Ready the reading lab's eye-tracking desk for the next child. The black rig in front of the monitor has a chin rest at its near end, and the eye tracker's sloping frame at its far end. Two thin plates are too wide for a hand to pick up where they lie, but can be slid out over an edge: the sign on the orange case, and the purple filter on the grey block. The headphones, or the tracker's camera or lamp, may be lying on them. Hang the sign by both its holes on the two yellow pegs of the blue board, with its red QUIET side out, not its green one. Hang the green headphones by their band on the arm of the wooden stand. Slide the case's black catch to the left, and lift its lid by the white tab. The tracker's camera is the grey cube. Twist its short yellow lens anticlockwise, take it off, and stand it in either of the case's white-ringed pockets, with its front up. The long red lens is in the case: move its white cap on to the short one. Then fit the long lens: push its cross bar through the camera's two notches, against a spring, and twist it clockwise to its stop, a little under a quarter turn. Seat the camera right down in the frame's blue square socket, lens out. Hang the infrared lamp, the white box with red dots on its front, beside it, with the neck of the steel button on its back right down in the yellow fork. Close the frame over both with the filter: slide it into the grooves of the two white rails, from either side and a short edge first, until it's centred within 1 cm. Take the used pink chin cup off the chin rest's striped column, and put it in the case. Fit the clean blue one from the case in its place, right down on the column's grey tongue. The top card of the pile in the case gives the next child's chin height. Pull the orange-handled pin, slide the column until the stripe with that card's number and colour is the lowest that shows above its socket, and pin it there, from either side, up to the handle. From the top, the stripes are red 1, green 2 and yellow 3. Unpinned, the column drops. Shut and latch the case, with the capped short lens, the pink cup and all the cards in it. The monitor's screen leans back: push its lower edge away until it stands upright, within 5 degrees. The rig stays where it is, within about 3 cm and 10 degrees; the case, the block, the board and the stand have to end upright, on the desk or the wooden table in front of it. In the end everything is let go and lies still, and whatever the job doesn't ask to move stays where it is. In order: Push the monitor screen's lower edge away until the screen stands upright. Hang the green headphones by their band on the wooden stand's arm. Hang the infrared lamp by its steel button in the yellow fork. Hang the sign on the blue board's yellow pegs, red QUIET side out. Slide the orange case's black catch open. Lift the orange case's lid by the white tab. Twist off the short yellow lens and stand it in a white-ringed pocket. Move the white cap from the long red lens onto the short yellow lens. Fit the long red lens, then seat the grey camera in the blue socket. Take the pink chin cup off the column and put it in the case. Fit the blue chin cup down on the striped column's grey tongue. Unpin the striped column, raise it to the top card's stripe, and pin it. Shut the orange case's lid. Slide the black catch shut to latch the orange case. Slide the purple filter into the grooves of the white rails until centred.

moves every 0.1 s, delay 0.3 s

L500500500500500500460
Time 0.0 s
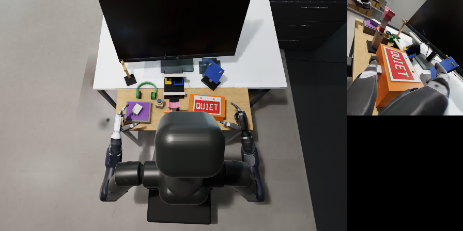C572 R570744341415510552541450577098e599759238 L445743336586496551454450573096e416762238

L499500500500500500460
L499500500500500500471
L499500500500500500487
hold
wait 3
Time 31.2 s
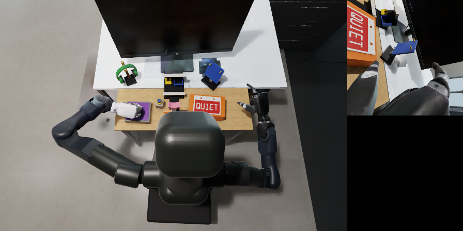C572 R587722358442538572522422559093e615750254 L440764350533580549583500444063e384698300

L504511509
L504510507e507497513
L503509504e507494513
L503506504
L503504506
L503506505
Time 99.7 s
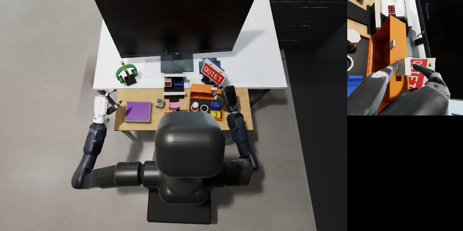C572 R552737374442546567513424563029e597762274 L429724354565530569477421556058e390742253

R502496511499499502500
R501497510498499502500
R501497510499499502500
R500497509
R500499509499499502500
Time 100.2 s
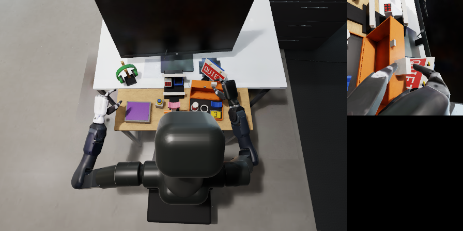C572 R553737381440548564513427567029e597760281 L429724354565530569477421556058e390742253

R500499509
R500498508499499501500
R500497505
R499497502
R499497501
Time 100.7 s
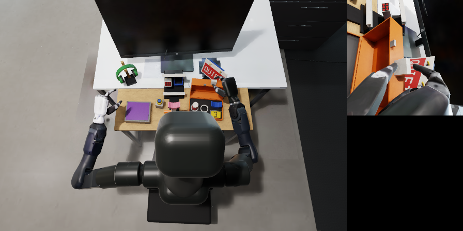C572 R553738385438547562514429569029e597759284 L429724354565530569477421556058e390742253

R499497501
R499497501
R499498501
R499498501
hold
hold
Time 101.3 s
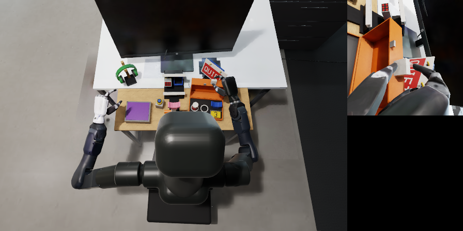C572 R553737385437548561513429569029e597759285 L429724354565530569477421556058e390742253

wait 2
R506494493
R513490485
R510488481497498498527
R504491480494497495527
R488489483494494492514
R475489486494492490500
R474491490495492492500
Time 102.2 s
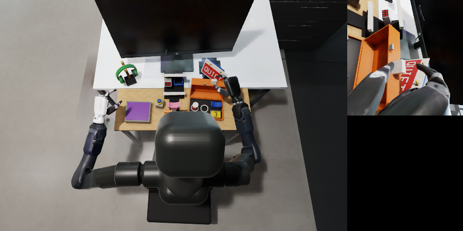C572 R555731381435548559512429570046e600757285 L429724354565530569477421556058e390742253

R471494491495491492500
R468500491494491491500e490496523
R468499492495492492500e484499523
R466500494495492494500
R463505494494491492500
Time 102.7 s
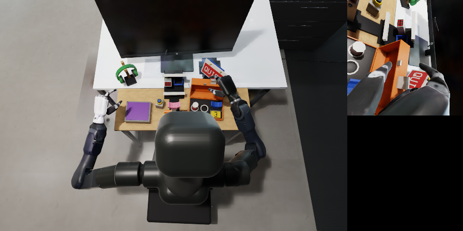C572 R544728375437563545493437578052e603752291 L429724354565530569477421556058e390742253

R465506494495492492500
R466507495495492492500e471502523
R465510495494491492500e465505522
R461509495494491494500
R463511496495491493500
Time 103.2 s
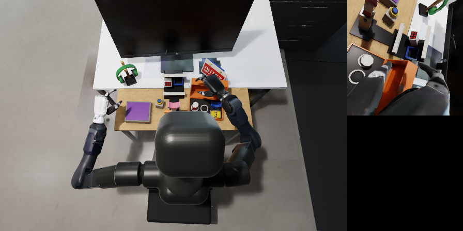C572 R527730373441575529474448581052e597749303 L429724354565530569477421556058e390742253

R464514496494491491500
R467515497494492491500e466500516
R466515497495492492500e463501515
R462516496494491493500
R467517496494491492500
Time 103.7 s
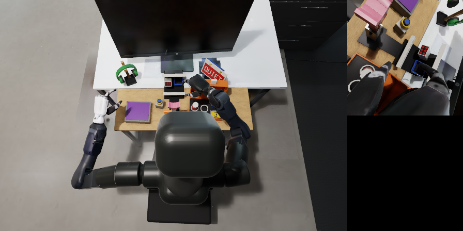C572 R511737371450586513455462581052e584747314 L429724354565530569477421556058e390742253

R469517497494491491500
R468519497494491490500
R471517497495492491500
R471518496495491490500
R473519497494491490500
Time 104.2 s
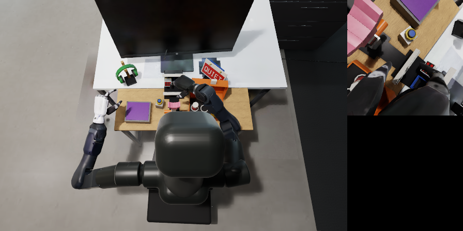C572 R495745370461592498440477576052e571744321 L429724354565530569477421556058e390742253

R475517497495492491500
R479514496495493493500
R483513496496494493500e486485510
R486512497497495494500e490485510
R490509499498496495500
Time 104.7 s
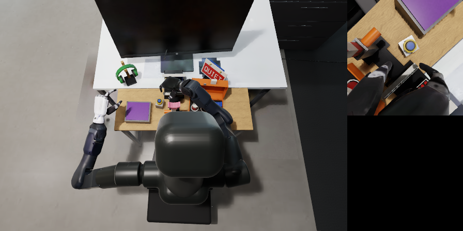C572 R483753370476596486428493569052e560738328 L429724354565530569477421556058e390742253

R493508499498497496500
R496506498498498497500
R496506497498498498500
R495508497498497497500
R494509496498497497500e496491505
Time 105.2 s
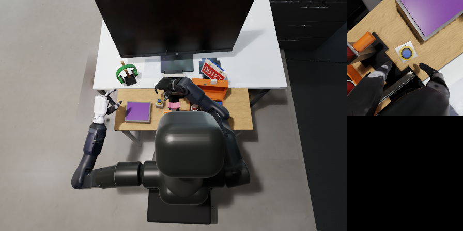C572 R477757369485597480423501564052e555732332 L429724354565530569477421556058e390742253

R494508496498497497500e496490505
R498506500499499496500
R500505501
R501504498
R501505497
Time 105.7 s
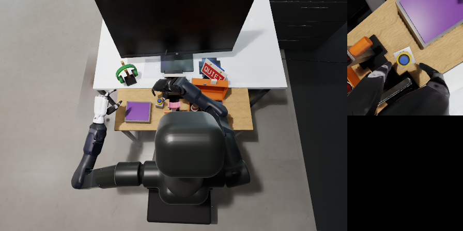C572 R474759368490597478420506560052e552729333 L429724354565530569477421556058e390742253

R501505497
R501505497
R501503498
R501502499
hold
R501507497
R501513494
R501511495
R500511497
R499510499
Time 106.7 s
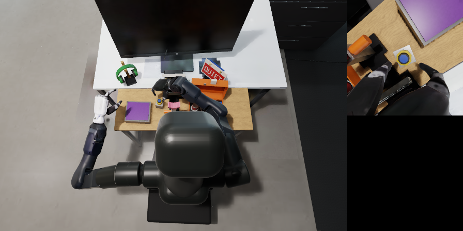C572 R474760368491597477420507560052e552729334 L429724354565530569477421556058e390742253

R499510497
R499509497
R499506499
R499506499
R499507499
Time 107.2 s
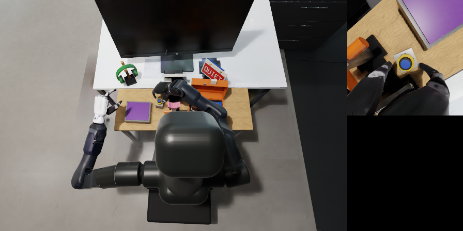C572 R474765366491597477421507560052e552732332 L429724354565530569477421556058e390742253

R500509499
R500507499
R500503500500499500460
R500501501500499501460
R500500501500500501471
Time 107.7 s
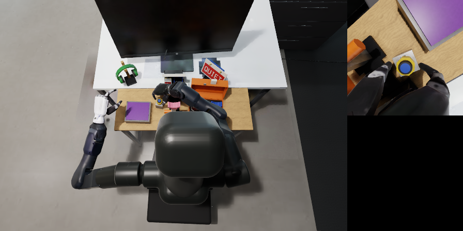C572 R474768366491597477421507560053e552734331 L429724354565530569477421556058e390742253

R500500501500501500471
R500500501500500500471
hold
hold
hold
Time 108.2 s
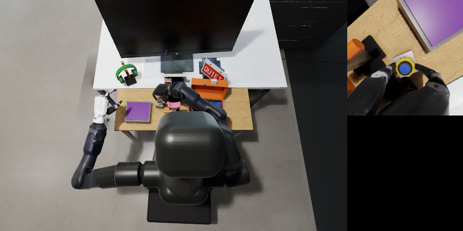C572 R474769366491597477420507560033e552734331 L429724354565530569477421556058e390742253

hold
R500488501 L504501499498504498510
R500477500 L509502498497507497510
R500467500501500501490 L515503497496511497506
R499458503503500502490 L520504497495514495500
R503457503508500507490 L521503498493516495500
R506459502512500512490 L522502500493517495500
R510462498513500513490e529503498 L520499501494516496500
R512465494513501512490e528506496 L520499502493516496500
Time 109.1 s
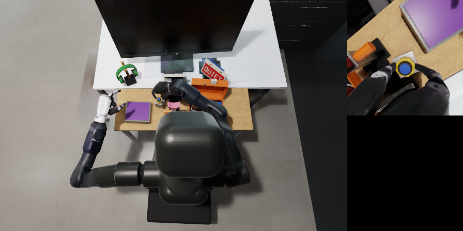C572 R474758364490597478420506559033e553731333 L435725352578529555481427565064e389740256

R509476495509501509490 L513499502496511498500
R507476491509500509490 L513498503496510498500
R506471486510499511490 L517498502494512496500
R505474487509499510490 L514498502496510497500e507508516
R505475487509499510490e504516489 L515497502496511497500e510512517
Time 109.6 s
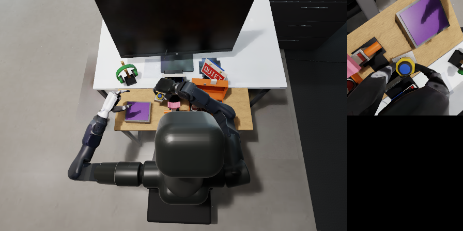C572 R476742362472596496421479557033e563732332 L444725351591527530494436577064e387738264

R505472482510499512490e502521486 L518496503494513494500
R503477483507499511490 L515496503496510495500
R500481479507497511490 L517497503495510496500
R500480482508497512490 L520498501494512495500e515515520
R501483484507498511490e495520485 L518498501495510496500e519519518
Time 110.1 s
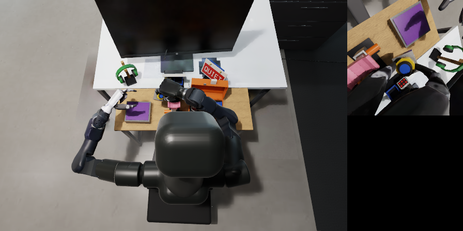C572 R479728355456589511425457550033e567738327 L450725351597524508507445583064e389740272

R501489488506498509490e494521483 L516495502496508495500
R498492487505497510490 L515496501496508495500
R498493489505498509490 L514498501496507496500e515512514
R500495493503499506490 L512500501496505498500e517515510
R500497495503499505490 L509498501498503497500
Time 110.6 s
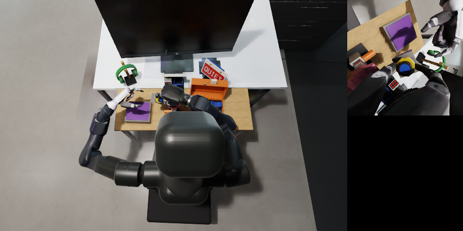C572 R479721348442579519431440541033e566745322 L458724350598518489518452586064e394744279

R499496495504499506490 L508497501498503497500
R499497495504498507490 L508499500498504498500
R499498495503498506490 L508499500498504498500e514511507
R500502497502499506490 L506499500498502498500e515513504
R499503499503498507490 L503498501
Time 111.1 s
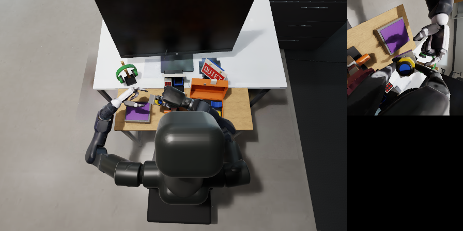C572 R478719345434571522437431535033e567751317 L462724350597514481524456587064e399748283

R499502499502499505490
R500502499
hold
R499497499
R499496499
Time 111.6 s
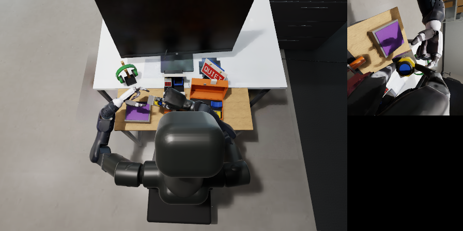C572 R478721344427565523442425531033e568755312 L463723350597511478525458587064e403751284

R500497499
R500497499
R500498499
hold
hold
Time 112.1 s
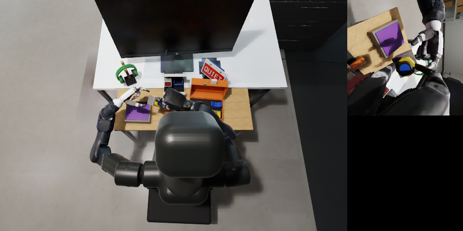C572 R478721344427565523443424531033e568755311 L464723350597511478525458587064e403751284

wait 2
L506502499501501500500
L512504497
L510503497
L510502497e513511500
L510502498501500500500e514512500
L510500497
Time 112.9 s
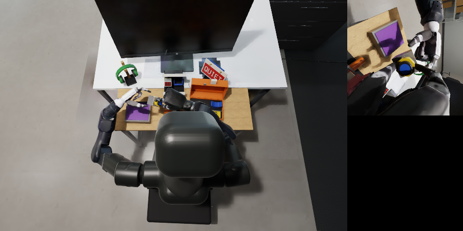C572 R478720343427564523443424531033e568755311 L466724350597512477526457586064e405752285

L508500497
L505501499
L505501499
L506501499e510507500
L508501498e511508499
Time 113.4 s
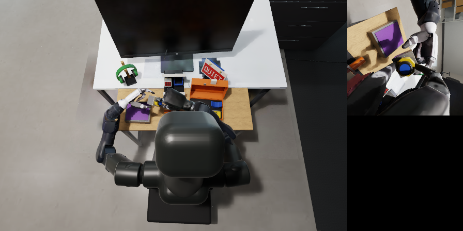C572 R478720343427564523443424531033e568755311 L470725348596513477527456586064e409756285

L506499498
L502500499500500499460
L500500500500500500460
L499500500500499500460
L499500501500499500460
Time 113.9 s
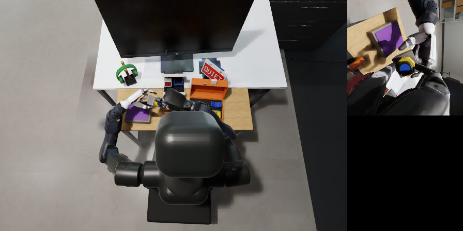C572 R478720344427564523443424531033e568755311 L473725348596512477527456586054e412758285

L499500500500500500460
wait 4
R500500500502498498490 L500500500498501501490
R500500500504496497490 L500500500497502502490
R500500500509492494490 L500500501494505504490
R500499499512489492490 L501500501491508506490
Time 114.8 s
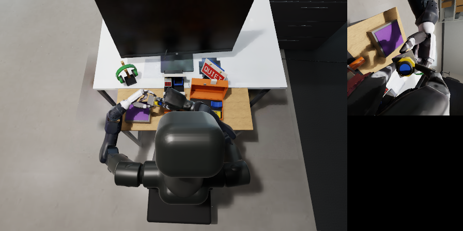C572 R478720344427564523443424530033e568754312 L473725348596513477527456586045e411757285

R500498501513489490490e524465529 L501499501490508507490
R501498502514489490490e525459531 L500498502491508508490
R503498501515488489490 L500499501491509508490
R503496500515488489490 L501499501491509507490
R503495500514489490490e515456524 L500499502491508507490
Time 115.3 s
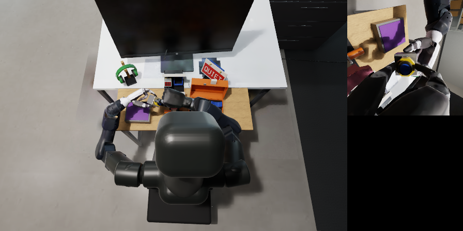C572 R478721343431568524432428510033e574746319 L473725348592516466538470588045e408753289

R502495500514489491490e516453524 L500498503491508507490
R504494501512491492490 L500499503493506506490
R503494501509494494490 L499498504495503504490
R503495500506495496490 L499499503496502503490e489483507
R503496500506496497490e510469509 L499500502496502503490e488482505
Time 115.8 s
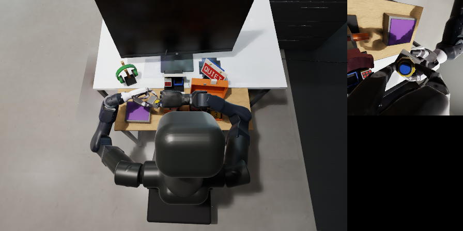C572 R479722342438574527421442480033e582728329 L473725347583520448554489583045e404745297

R503495499505496497490 L498501503497502504490
R503494499505497497490 L499500503497502503490
R503495499504497497490 L500499501498502502490
R503497499504497497490e508471505 L500498501498502502490e493487504
R504499501503499497490e507477504 L499498500e493488502
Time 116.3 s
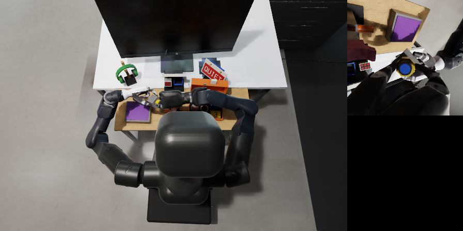C572 R480721341441575529420449468033e585716334 L473725348580521443558497581045e401739301

R504498505 L498498501
R502499504 L499497501
R502500503 L500497501
R502501503 L500498500
R502501503
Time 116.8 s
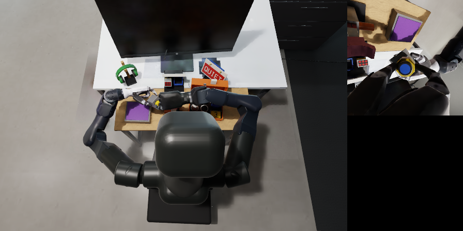C572 R480719340441575530420453462033e586709335 L473726348578522441560501580045e400735302

R501500502
hold
hold
hold
hold
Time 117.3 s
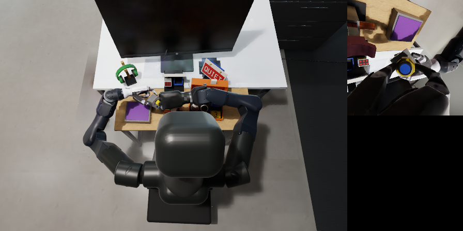C572 R480719340442575530420453463033e586709335 L473725348578521441560501580045e400735302

L497502502
L494505505
R505499502498503500490 L492508507
R511498503496506500490e515478498 L492509506
R519497505494511499490e523474495 L495506504e496494500
R526496508494514497490 L498503502e495493500
R529496508493515497490
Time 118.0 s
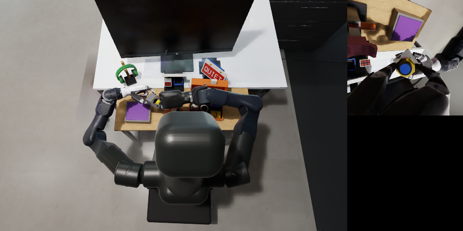C572 R481719340442576530419451467033e588708335 L471726351578521442560500580045e399735303

R529500507492515497490
R529503507491516498490
R529505507491516498490
R529509507490516498490
R528510507490516498490 Le495494499
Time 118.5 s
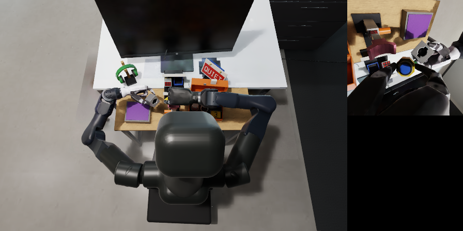C572 R493718344453583531412452495033e598700331 L470728351578522441560501580045e399733303

R528513506489516497490 Le495493499
R527515505489515497490
R527517506489515498490
R527518506489515498490e512516487
R527521506488515498490e511520487
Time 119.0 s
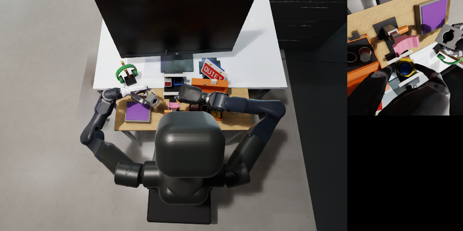C572 R506722348465590527414458529033e607701325 L470728351578521441560501580045e398732303

R525524505488514499490
R526528505487514498490
R526528506487515497490
R526529507487515497490e502536485
R524530506487514499490 Le496495499
